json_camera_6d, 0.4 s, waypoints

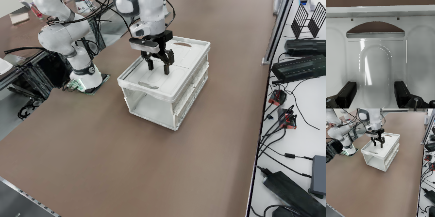R -19 -170 850, 8 70 71, -87 -30 40, 63. Camera 744, -12 -65 -75
{"arm": {"position": [-0.019, -0.170, 0.850], "rotation": [-0.493, 0.645, -0.584, -0.867, -0.304, 0.396], "gripper": 0.063}}

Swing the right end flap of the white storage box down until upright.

{"arm": {"position": [-0.018, -0.128, 0.885], "rotation": [-0.496, 0.537, -0.682, -0.868, -0.300, 0.396], "gripper": 0.063}}
